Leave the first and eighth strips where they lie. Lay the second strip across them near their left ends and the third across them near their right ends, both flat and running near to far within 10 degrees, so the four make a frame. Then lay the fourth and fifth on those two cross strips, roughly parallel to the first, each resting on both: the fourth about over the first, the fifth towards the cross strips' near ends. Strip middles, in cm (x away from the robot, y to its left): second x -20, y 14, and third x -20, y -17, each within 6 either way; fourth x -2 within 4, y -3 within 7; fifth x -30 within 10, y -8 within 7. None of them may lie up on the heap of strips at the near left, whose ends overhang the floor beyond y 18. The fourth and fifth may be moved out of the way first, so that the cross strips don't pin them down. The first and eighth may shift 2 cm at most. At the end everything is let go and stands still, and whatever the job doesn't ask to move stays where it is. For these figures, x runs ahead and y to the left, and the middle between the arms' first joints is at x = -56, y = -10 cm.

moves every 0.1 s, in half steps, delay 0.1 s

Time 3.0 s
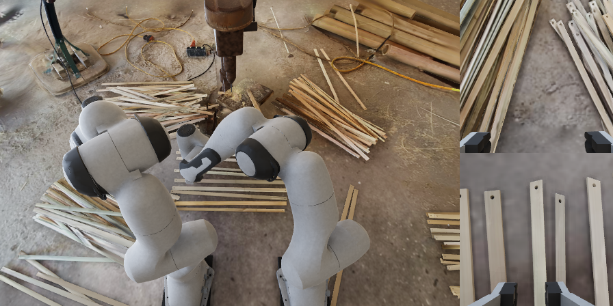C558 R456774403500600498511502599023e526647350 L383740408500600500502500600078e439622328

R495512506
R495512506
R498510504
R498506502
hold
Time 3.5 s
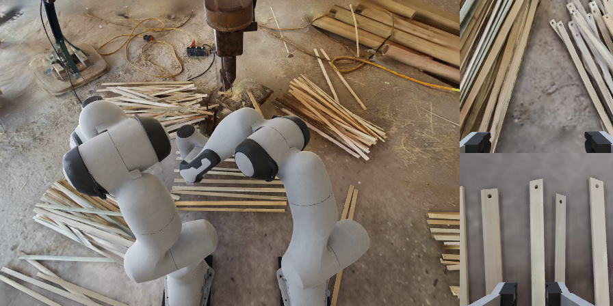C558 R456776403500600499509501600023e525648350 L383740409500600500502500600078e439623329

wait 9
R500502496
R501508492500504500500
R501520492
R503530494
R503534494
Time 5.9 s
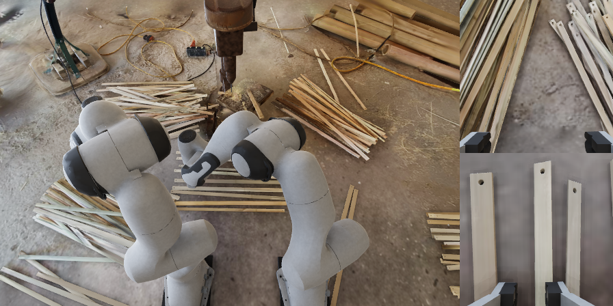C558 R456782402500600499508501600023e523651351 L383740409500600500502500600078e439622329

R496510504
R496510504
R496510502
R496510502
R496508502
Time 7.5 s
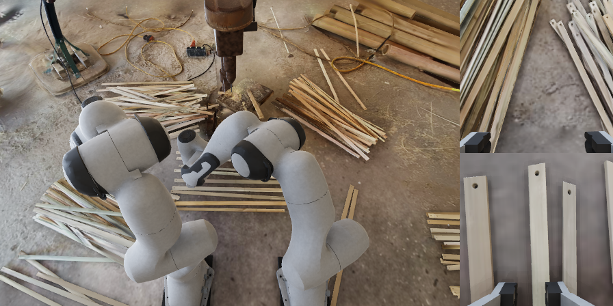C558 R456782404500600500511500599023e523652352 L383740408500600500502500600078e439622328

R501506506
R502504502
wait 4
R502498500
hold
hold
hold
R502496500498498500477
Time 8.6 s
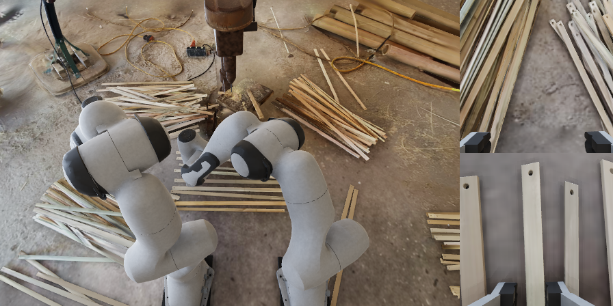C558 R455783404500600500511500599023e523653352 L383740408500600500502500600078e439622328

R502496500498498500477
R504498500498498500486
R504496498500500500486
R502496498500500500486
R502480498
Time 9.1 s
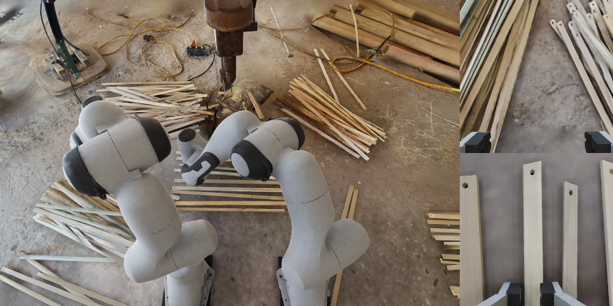C558 R456783405500600500510500599014e524652352 L383740408500600500502500600078e439622328

R502462496
R517458496
R533456493
R572458487
R605462481500498498490
R641462474
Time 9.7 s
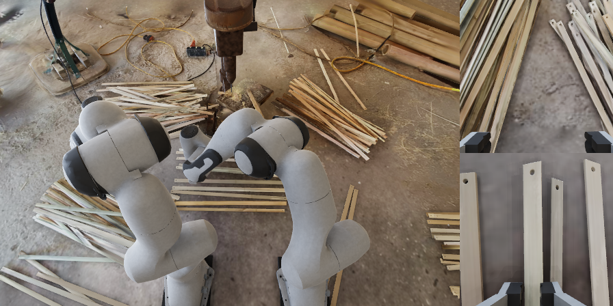C558 R462779406501600499510501599014e528649352 L383740408500600500502500600078e439622328

R664462471502496502490
R682462469502496502490
R691462465504494504490
R693462462504494502490
R693464462506494503490
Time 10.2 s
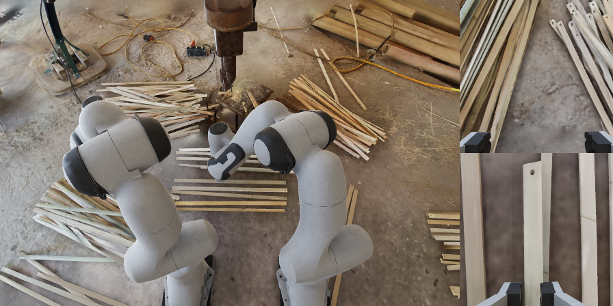C558 R494777406501600497508503600014e542640350 L383740408500600500502500600078e439622328

R691468459506496503490
R689470461506496503490
R689474463506496503490
R688476467506494503490
R682480469508494503490
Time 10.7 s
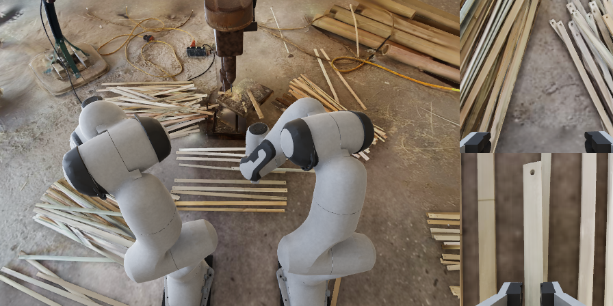C558 R530776403501600496505503600014e558633346 L383740408500600500502500600078e439622328

R678482470508496501490
R658488472508496501490
R639490474506496501490
R603494478506496501490
R574496482506498501490
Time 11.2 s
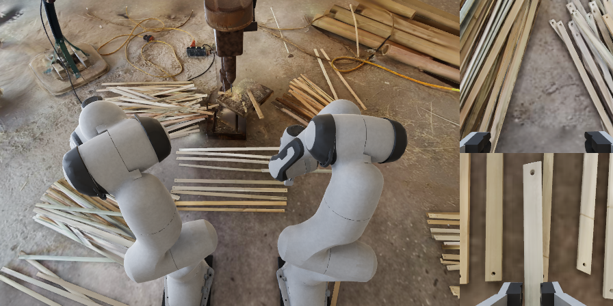C558 R561776401500600497503503600014e570630343 L383740408500600500502500600078e439622328

R540508484506498499490
R516520486506498501490
R499528488506498501490
R493530489
R493526493
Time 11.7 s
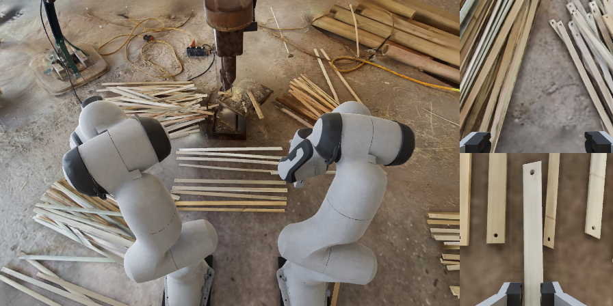C558 R566779399500600497501503600014e574632343 L383740408500600500502500600078e439622328

R492518497506502501490
R494508501506504499490
R496502502506504499490
R496500504506504499490
R496498502506506499490
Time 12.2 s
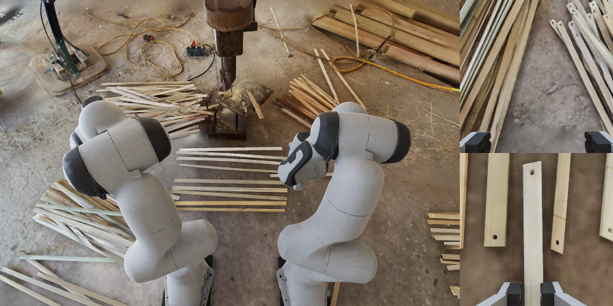C558 R566782398500600497499503600014e573634346 L383740408500600500502500600078e439622328

R496498502506506499490
R494498499504504500490
R494500495
R497500494
R501498494
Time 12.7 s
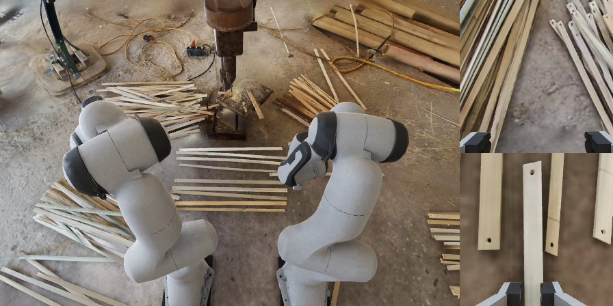C558 R565782399500600500501500600014e573634346 L383740408500600500502500600078e439622328

R500498496
hold
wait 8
R502498500500500500514
R502498500500500500511
R502498500500500500511
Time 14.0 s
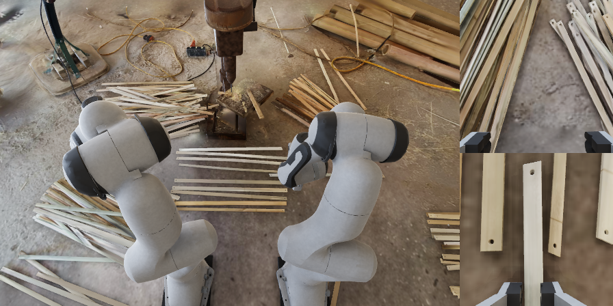C558 R565782399500600500502500600025e573634346 L383740408500600500502500600078e439622328

hold
hold
hold
R498484498
R498470498
R486466499
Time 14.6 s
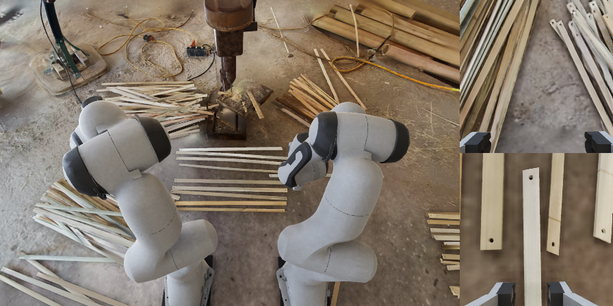C558 R565780399499600501502499600026e572633345 L383740408500600500502500600078e439622328

R476466500
R443470502496502498500
R417472506496504498500
R384474512496508498500
R360476516496508498500
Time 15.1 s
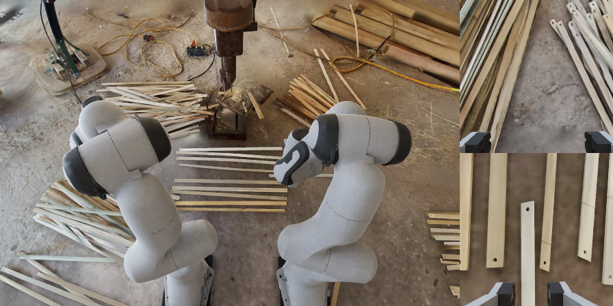C558 R556775400499600502501498600026e569630342 L383740408500600500502500600078e439622328

R343478520494508497500
R334480527494510497500
R332484531496510498500
R332490533496510498500
R336498531496510498500
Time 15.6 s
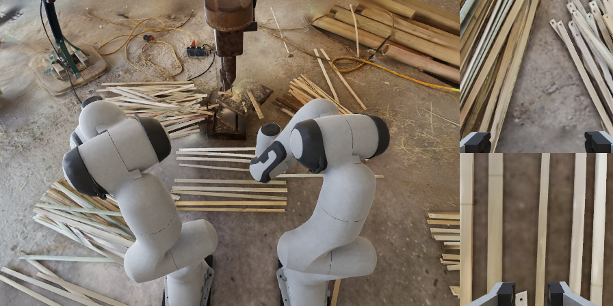C558 R526770403500600502504498600026e558629342 L383740408500600500502500600078e439622328

R338508532494510499500
R352520531494510499500
R364528530492510499500
R393534525492510499500
R417536522492508499500
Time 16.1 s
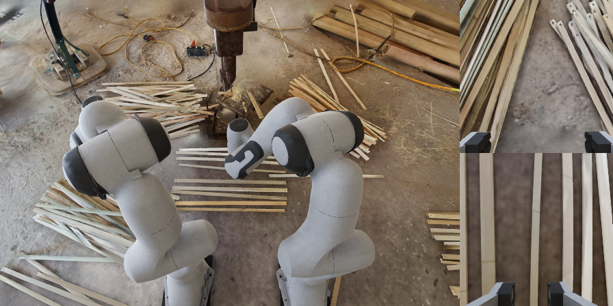C558 R500768407500600503507497600026e548633344 L383740408500600500502500600078e439622328

R448546517494508499500
R469556513494506499500
R483556510494506497500
R487554509496504498500
R487546511
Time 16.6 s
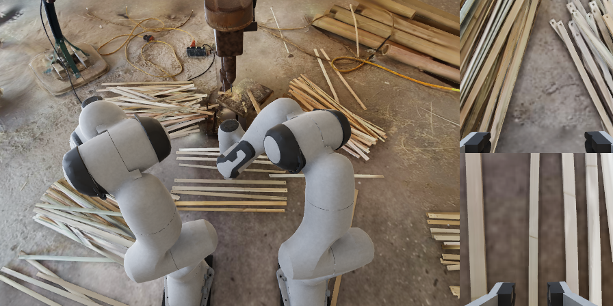C558 R495774408500600500509500600026e545637349 L383740408500600500502500600078e439622328

R485538511
R485528511
R485522511
R485520509
R485518509
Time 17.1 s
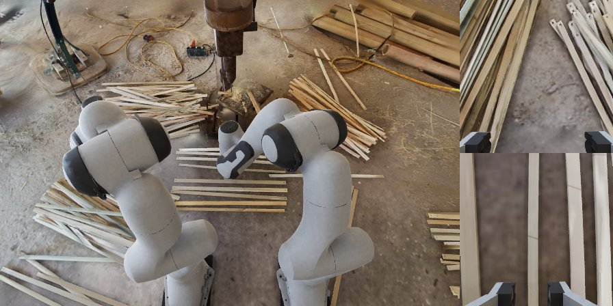C558 R495776408500600499510501600026e543639351 L383740408500600500502500600078e439622328

R485520509
R487518507
R491514505
R498508504
hold
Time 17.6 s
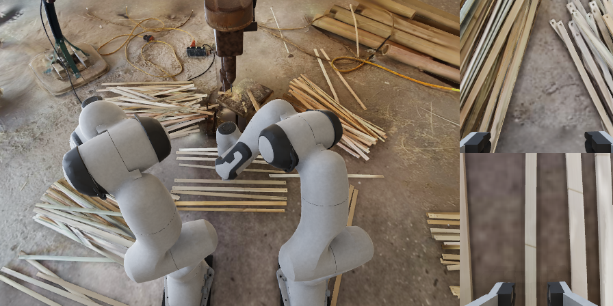C558 R493779409500600500510500599026e542641352 L383740408500600500502500600078e439622328

R502498502
R502496500
R500496498
R500496498
R500496496
R502496496
R500496496
R500496496
R500496496
R500502496
R500510496
R500514496
R500520496
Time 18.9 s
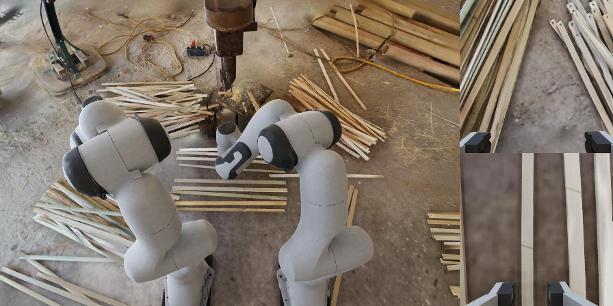C558 R493779409500600500510500599026e541642352 L383740408500600500502500600078e439622328

R500522496
R500522498
R502520498
R502518500
R500514502
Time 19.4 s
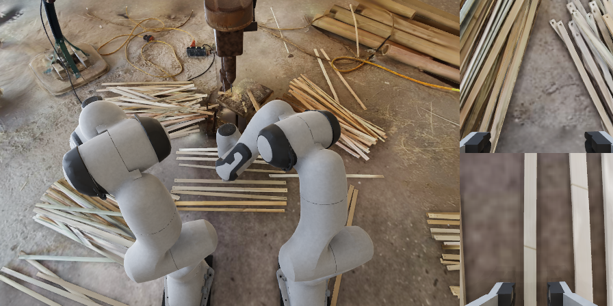C558 R493781409500600500510500599026e541643353 L383740408500600500502500600078e439622328

R500512502
R500512502
R500510502
R500510502
R500508502
R498504504
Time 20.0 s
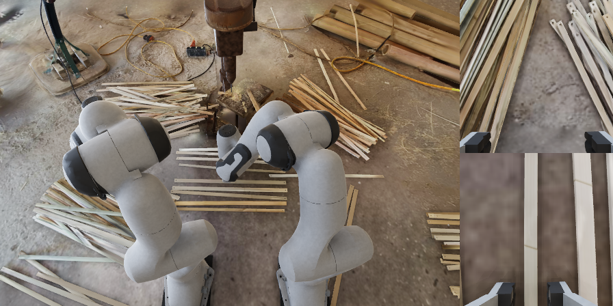C558 R494782409500600500510500599026e541643353 L383740408500600500502500600078e439622328

R498502504
R498500504
hold
hold
hold
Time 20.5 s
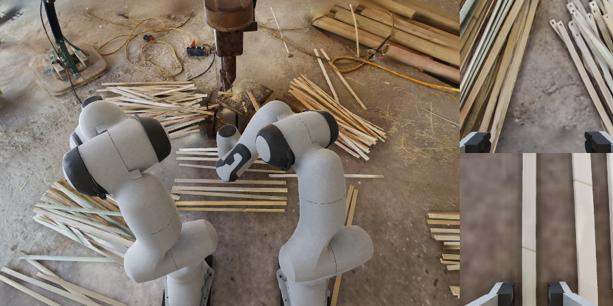C558 R493783409500600500510500599026e541644354 L383740408500600500502500600078e439622328

hold
R502498500
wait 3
R500498500500502500474
R500498498500502500474
R500498498500502500490
R500498498500500500490
R500498498500500500490
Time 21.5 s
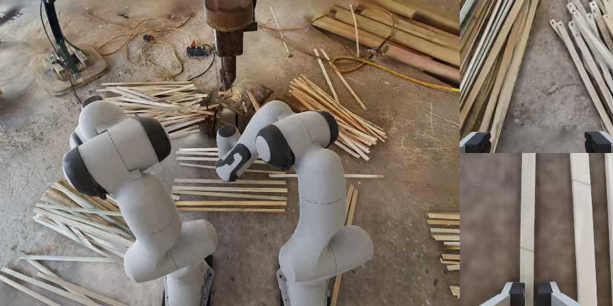C558 R493783409500600500511500599010e541643353 L383740408500600500502500600078e439622328

R500480498
R500464498
R516458498
R533458495
R571462491
R602466486496496500490
R638468484494494499490
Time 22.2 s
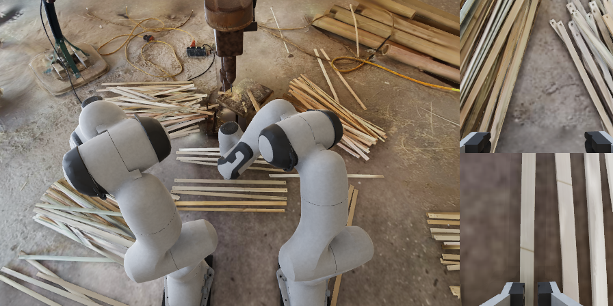C558 R499778411501600502512498599010e545640351 L383740408500600500502500600078e439622328

R659468482496492502490
R673470480498492502490
R677470478500490504490
R679474478500490504490
R677476478500490504490
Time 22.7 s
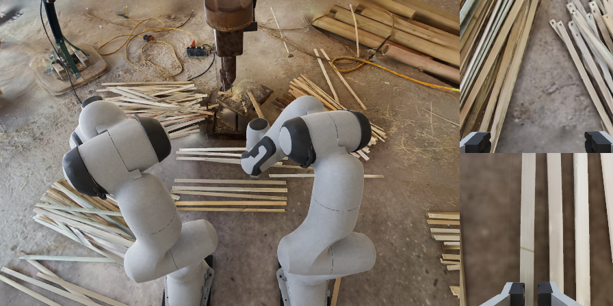C558 R531776411502600499511500599010e558635348 L383740408500600500502500600078e439622328

R675478480502490504490
R673480480502490504490
R671484481502490504490
R671486481502490504490
R666490485502490504490
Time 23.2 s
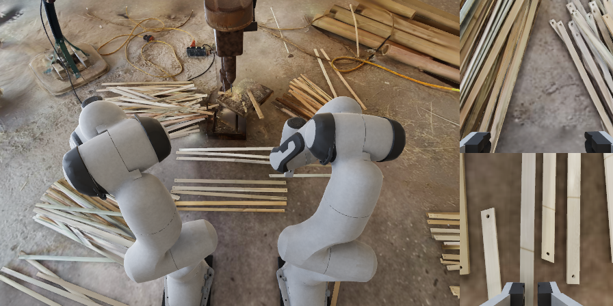C558 R565774410502600499508501600010e573632344 L383740408500600500502500600078e439622328

R662494487502490504490
R644498489502490504490
R629500495502490504490
R597506498502492504490
R572512501502494504490
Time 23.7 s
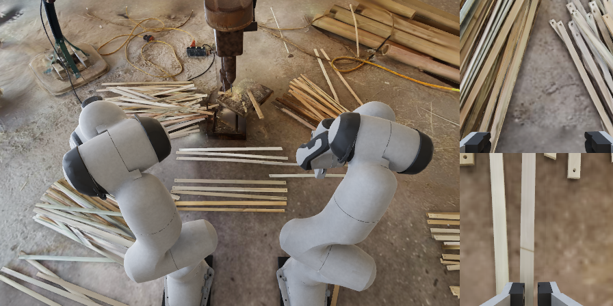C558 R594773408502600500505500600010e584632341 L383740408500600500502500600078e439622328

R538528502499494506490
R516540504499494506490
R504544504500494504490
R500544504502494504490
R501534506502494502490
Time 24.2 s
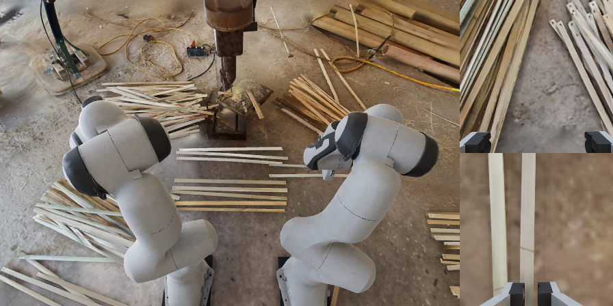C558 R598778408501600499505501600010e588635342 L383740408500600500502500600078e439622328

R501526506502494502490
R503516506502494500490
R503510506502494500490
R503506506
R501506506
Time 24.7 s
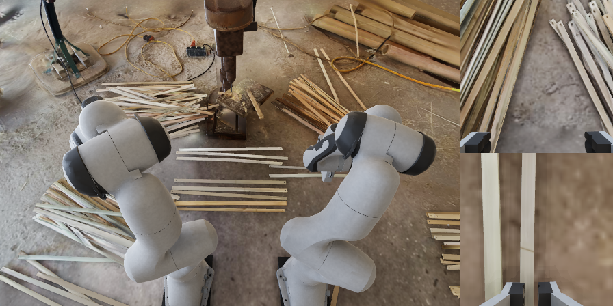C558 R598781408500600499505501600010e589637344 L383740408500600500502500600078e439622328

R502506504
R502506504
R502506502
R502504502
hold
hold
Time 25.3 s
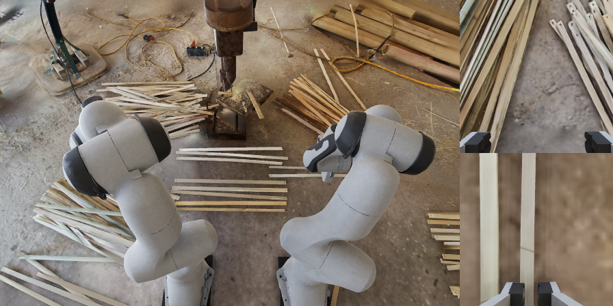C558 R599782408500600499502501600010e589638345 L383740408500600500502500600078e439622328

hold
hold
hold
R498498500500502500514
R498498500500502500514
R498498500500502500513
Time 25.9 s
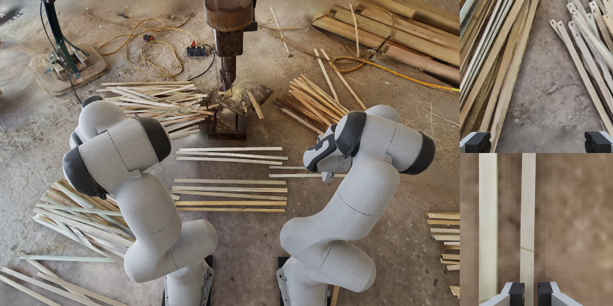C558 R599782408500600500502500600024e589638345 L383740408500600500502500600078e439622328

hold
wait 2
R500484498
R500468498
R484464498
R466464497
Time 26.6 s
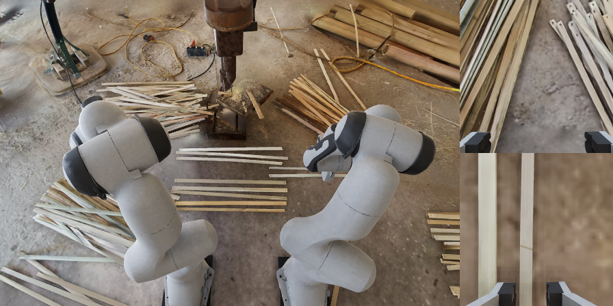C558 R599780409501600501502499600025e588637345 L383740408500600500502500600078e439622328

R431466489
R399470484
R365470480496504502500
R345468480496506502500
R331468481496506500500
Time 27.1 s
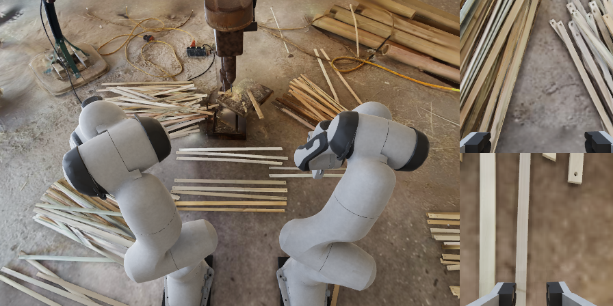C558 R581777410499600501501499600025e581634344 L383740408500600500502500600078e439622328

R325468482498506500500
R325470484498506498500
R327472486498508498500
R330474491496508498500
R332476495496508498500
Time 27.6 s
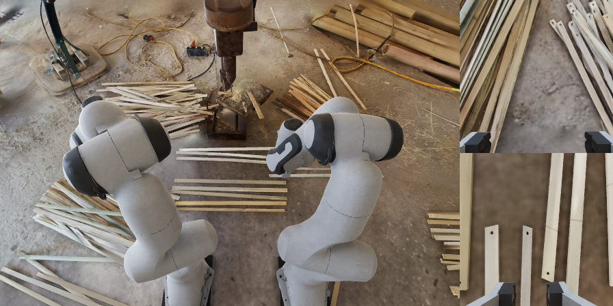C558 R546774410499600502502498600025e566632345 L383740408500600500502500600078e439622328

R333478503494508497500
R334480511494508497500
R337486519494508497500
R341494526494508497500
R356504531494508497500
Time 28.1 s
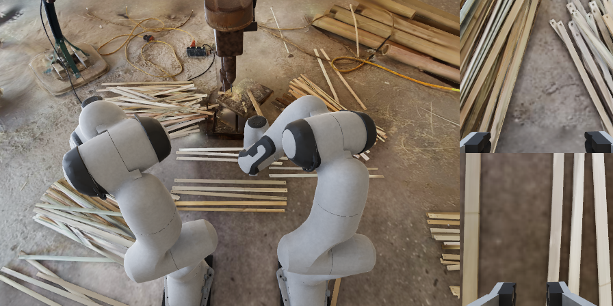C558 R514769412499600502503498600025e554633346 L383740408500600500502500600078e439622328

R372512537494508497500
R404520534494508497500
R430524531494508497500
R464536522494508497500
R486544515494506497500
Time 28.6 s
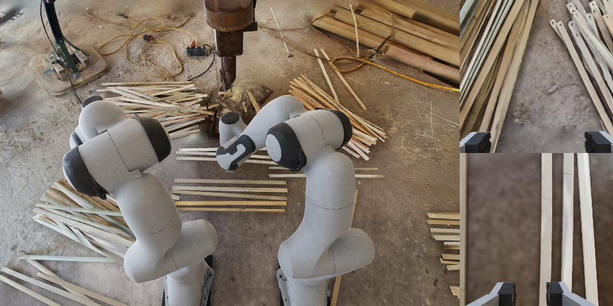C558 R494771416499600502505498600024e546638350 L383740408500600500502500600078e439622328

R499544510494506497500
R503540506496504498500
R501530506
R499522506
R497512506
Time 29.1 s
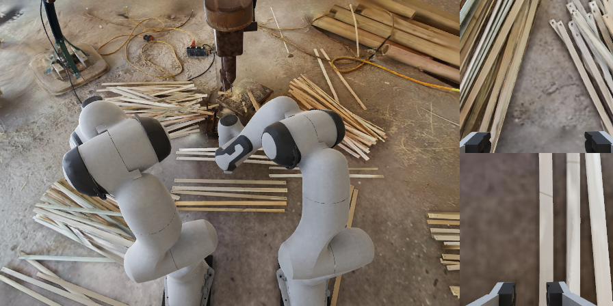C558 R494777417499600499506501600024e544643354 L383740408500600500502500600078e439622328

R497508506
R497504506
R499504506
R499504506
R500504504
R500504504
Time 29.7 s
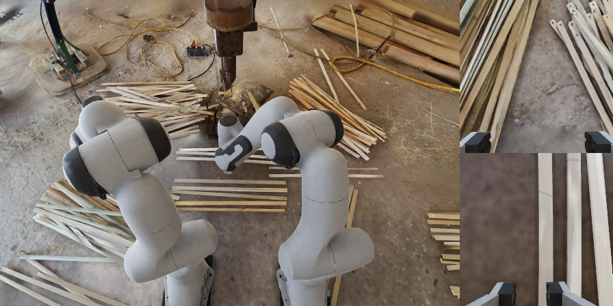C558 R494778417499600500507500600024e544644355 L383740408500600500502500600078e439622328

hold
hold
hold
hold
hold
